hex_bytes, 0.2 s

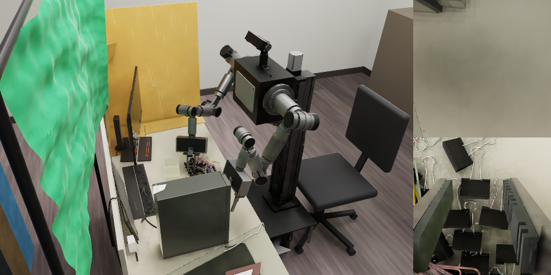R -81 1230 1503, -3 94 -34, -99 1 12, 27. L 93 1145 1176, -24 96 -10, -36 1 93, 92. Camera 1274, 0 56 83, 100 0 0

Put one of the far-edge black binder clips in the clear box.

7E67F882F800800800B73800800800800800800000
